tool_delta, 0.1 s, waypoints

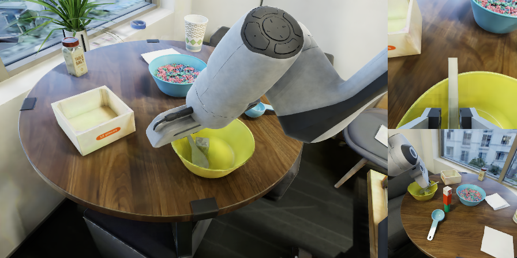R 21 341 371, -26 89 38, 82 0 57, 18. Camera 410, 6 67 74, 100 -9 0

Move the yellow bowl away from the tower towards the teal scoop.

R501515469507492497513
